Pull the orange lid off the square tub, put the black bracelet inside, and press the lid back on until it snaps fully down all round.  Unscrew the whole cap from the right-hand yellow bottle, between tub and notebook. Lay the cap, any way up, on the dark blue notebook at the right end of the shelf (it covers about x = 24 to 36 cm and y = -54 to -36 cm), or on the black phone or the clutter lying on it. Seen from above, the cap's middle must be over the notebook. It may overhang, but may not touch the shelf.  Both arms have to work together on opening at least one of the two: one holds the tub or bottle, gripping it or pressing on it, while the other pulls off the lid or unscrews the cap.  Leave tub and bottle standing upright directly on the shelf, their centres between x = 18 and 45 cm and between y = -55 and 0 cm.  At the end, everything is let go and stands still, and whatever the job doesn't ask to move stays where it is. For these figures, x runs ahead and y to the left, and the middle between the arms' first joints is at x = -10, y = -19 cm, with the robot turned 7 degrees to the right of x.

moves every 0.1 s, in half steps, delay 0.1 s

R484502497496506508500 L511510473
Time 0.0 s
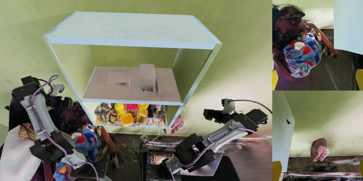C548 R624650337507555583600498492093 L398652346502588548600499497093

R470502491493512516500 L522518447500496500500
R453502488491516524500 L533520422
R455492488493514518500 L523494439506498508500
R445490482491516522500 L528490445510500510500
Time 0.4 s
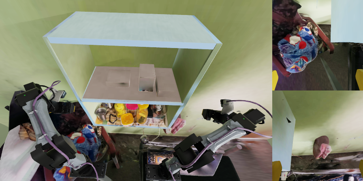C548 R622652336508558581599503488093 L402658338504589545600496499093

R441494481489520529500 L536504446508502508500
R435502479487520533500 L539520440506502504500
R431504477488522537500 L552516450512506503500
R429506475486526539500 L562516463518510505500
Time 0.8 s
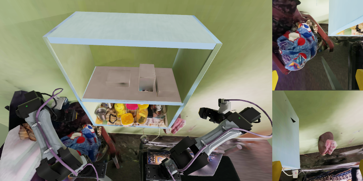C548 R615651335508562578597512481093 L407661329501589546600498501093

R435506475486524537500 L565516475518512503500
R435504475486524537500 L576514493522514499500
R439506473486524537500 L582512506526516497500
R435510473486526537500 L589518512526516495500
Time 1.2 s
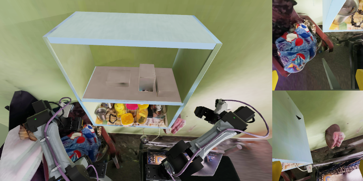C548 R606651332506568573592525469093 L418667323502586551600501494093

R433510473486526537500 L589516514528514493500
R435510473488526537500 L587512516530512493500
R437508473488526535500 L583514516530508493500
R453508476489520529500 L551502516524500495500
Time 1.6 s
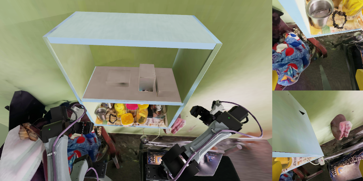C548 R599652330504572569583536458093 L434673323512581558598500480093

R453508478489520527500 L545502518524496495500
R451510476487522529500 L547502522526496495500
R441510475487524533500 L571514519526502495500
R451506476489518525500 L545502518522496495500
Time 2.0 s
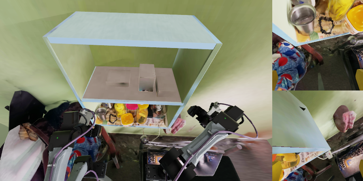C548 R593653328501575566575543450093 L446678323518576562596500472093

R453506476489520527500 L539494524526490495500
R451510476487522529500 L543492532530486493500
R445512474485524533500 L569502529532496493500
R455508476489518525500 L543492528526490491500
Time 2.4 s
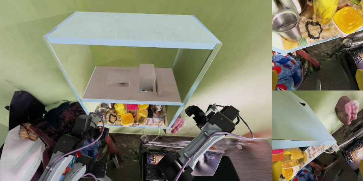C548 R587654327498577563565549442093 L457682324523571566594501466093

R455508476489520527500 L538482534530484489500
R453510476487522529500 L546480540533482486500
R447512474485522531500 L574492535533492486500
R457508476489518525500 L549490532527488487500
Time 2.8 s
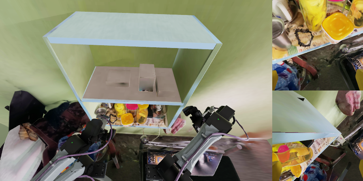C548 R582655326495579561555553435093 L466685325526565572593503464093

R457508476489520525500 L548484540527484485500
R455510476487522529500 L558478541531484483500
R449510474485522531500 L578486539533490480500
R459508476487518525500 L557484531527490483500
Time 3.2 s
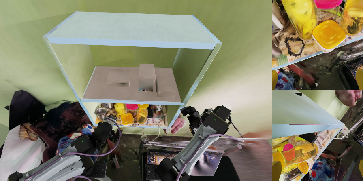C548 R578655324491580559544556430093 L476688328527558577593504464093

R459510476487520527500 L556476536529488481500
R457510476485522529500 L566472537531490479500
R451512474483522531500 L584478536533492476500
R459508478487518525500 L559478529527492479500
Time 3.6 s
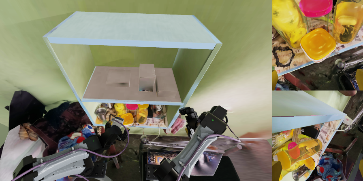C548 R573656323487582556532557424093 L486691332528551581593505464093

R461508476487520525500 L561476529529492479500
R459508476485522527500 L567468529531492475500
R453510476483522531500 L587474530533494474500
R461508478485518525500 L561476525527494479500
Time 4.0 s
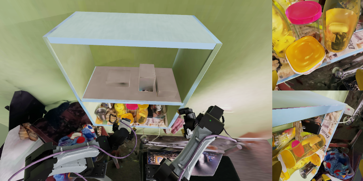C548 R569657323483582555520557420093 L497695335530544585593506464093

R461508478485518527500 L563466527529494477500
R461508478485518527500 L563460527531496477500
R459508478485518527500 L571472523529498483500
R461506478487516527500 L567468521527498483500
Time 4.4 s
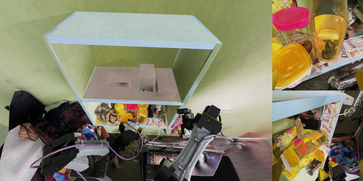C548 R566657322480583552510555417093 L505698337531536588593505465093

R467504479489514521500 L553450520523496479500
R461504480487516527500 L537440518521496479500
R453504480485518531500 L525442515517496481500
R451504480485518533500 L517452511513496487500
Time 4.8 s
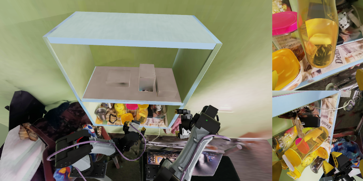C548 R563658322476583550498551414093 L510698339533529590593504464093

R457502482487514529500 L514462509510496490500
R461500482489514527500 L514466507508496492500
R461500482489514527500 L514466507508496492500
R457500482487514529500 L512472505508498494500
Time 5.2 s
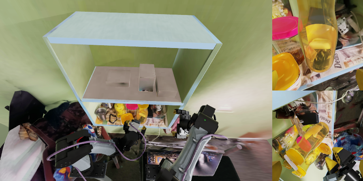C548 R560658322473583549489548413093 L511696339533527591594503465093

R455500482487514529500 L506484504506498496500
R457500482489512529500 L502496502
R465500482491510522500
R471498481493506518500
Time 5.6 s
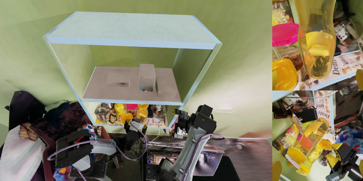C548 R557659322468582548479543412093 L512693340532523592594501466093

R473496481495504514500
R473496481495502512500
R475498481495500512500
R475498483495500512500
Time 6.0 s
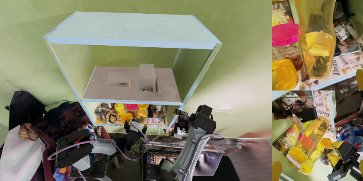C548 R556658321467582547477542412093 L512693340533523592594501466093

R479498485496500510500
R485500489496500506500
R492500494
hold
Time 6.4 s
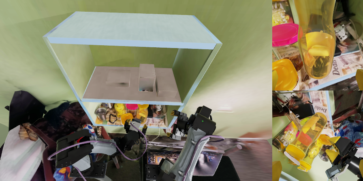C548 R554658319464581546476540411093 L512693340533523592594501466093

hold
hold
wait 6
L509496524506500498500
L518492547514500495500
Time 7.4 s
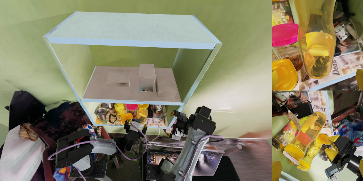C548 R553658319463581545476539411093 L513693340533522592594501466093

L525488567522502491500
L528480577526502489500
L529474571523506487500
L535472566521508485500
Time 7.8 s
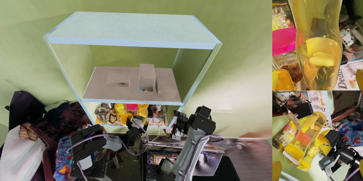C548 R553658319463581545476539411093 L516695351530515594595504469093

L531480559515508487500
L526496553512508491500
L520508539506508496500
L515518529504508498500
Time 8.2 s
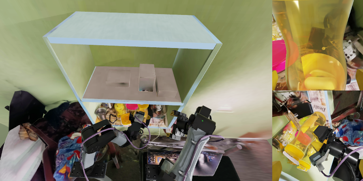C548 R553658319463581545476539411093 L520695360531508595595502469093

L511524522502506498500
L509526518502506498500
L505516514502506498500
L502506510502506498500
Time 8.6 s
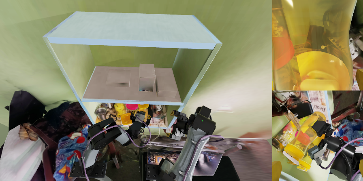C548 R553658319463581545476539411093 L522700363532508594595502468093

L502496506502506496470
L502496506502504498470
L500498506502504498476
L500498506502504498476
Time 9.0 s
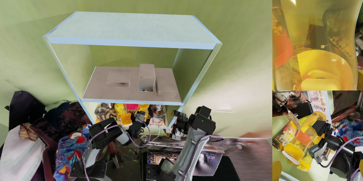C548 R553658319463581545476539411093 L522700363532508594595502468088

L500498504502504498476
L500496502
hold
L500484498
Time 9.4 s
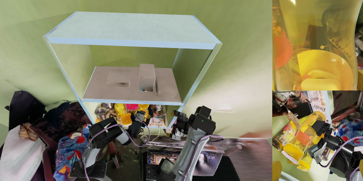C548 R553658319463581545476539411093 L522700364534507594594501466088

L500470494
L504470464
L507470436
L506470422
L500474410500498500490
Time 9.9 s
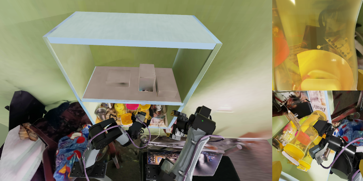C548 R553658319463581545476539411093 L525698357538507592592502462088

L490478414502494502490
L479482429502490502490
L475482437506496506490
L471480445511502512490
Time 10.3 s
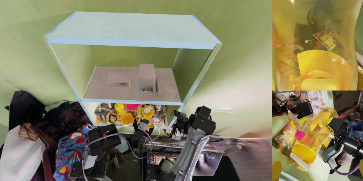C548 R553658319463581545476539411093 L528699344542508591591505458088

L468478451515508515490
L472478453517516519490
L476478455519522523490
L482478455519528523490
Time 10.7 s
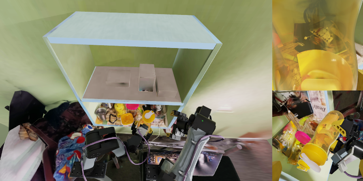C548 R553658319463581545476539411093 L523701338547509588586519453088

L488478455521532525490
L492476456521536523490
R477498479490502504500 L492476458519534521490
R454498460480504511500 L492476462519532519490
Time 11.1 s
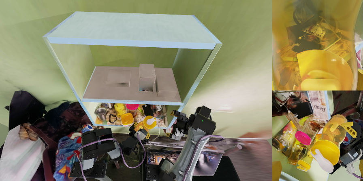C548 R553658319463582545476538411093 L522702332560511579572535441088

R444498451477506513500 L491476470517526515490
R440500447474510511500 L489482472515526515490
R442502453474514509500 L489484470515526515490
R448504458474514509500 L489486470513524515490
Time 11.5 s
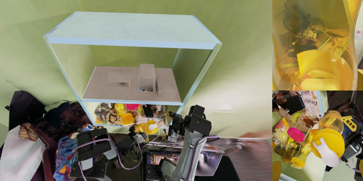C548 R544657314460584538477531408093 L521701329569512571560546434088

R470506467480516509500 L489490476509516512490
R479508479482518505500 L489494484504510508490
R479510483486516503500 L490498490502504506490
R477510485488514503500 L488500493
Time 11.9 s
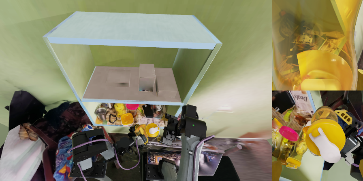C548 R539657312459585533474524406093 L521700327573512567554550432088

R486510491490516502500 L486500495
R490510496492516500500 L486500495
R488512501492512500500 L488498497
R488512503494512500500 L494496498
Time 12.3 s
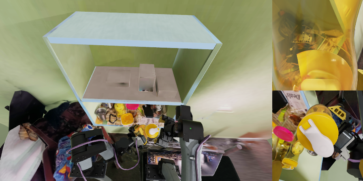C548 R535657309459586530472520406093 L520700326574513567552551432088

R492512504496512500500
R500512506498512500500
R504512506498510500500
R506510506500508500500
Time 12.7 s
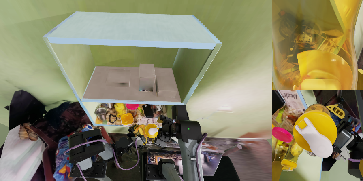C548 R533657309460587529469517407093 L520700326573513567552551432088

R504510504
R504510504
R502508504
R502504502
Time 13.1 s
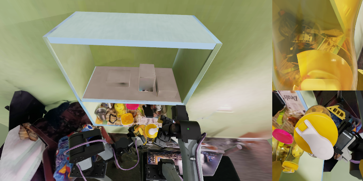C548 R533658310460587530467517407093 L520700326573513567552551432088

hold
hold
hold
hold
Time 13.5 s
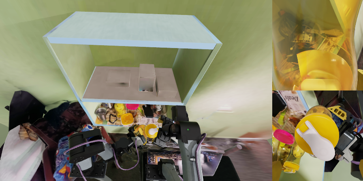C548 R533659310461587530467517407093 L520700326573513567552551432088

R502516506
R505530512
R503542518
R501544522
R491546528
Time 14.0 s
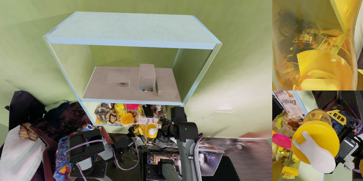C548 R534666311461588528466514407093 L520700326573513567552551432088

R483542529506498500500
R483528527506498500500
R489514523506500500500
R495508518506502500500
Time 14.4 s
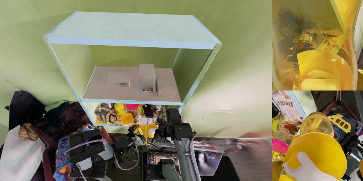C548 R531672314460587528467515407093 L520700326573513567552551432088

R497504512
R496502506
R498498504
hold
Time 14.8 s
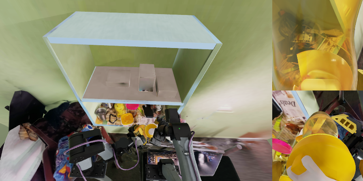C548 R531673315461587529466516407093 L520700326573513567552551432088

R498500500500500500462
R498500500500500500462
R498500500500500500478
R498500500502500500478
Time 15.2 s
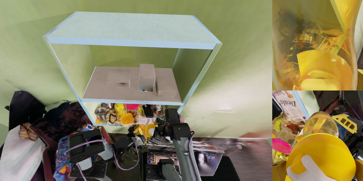C548 R531673315461587530466516407079 L520700326573513567552552432088

R500500500502500500478
hold
hold
R500498500510476490490 L500500500
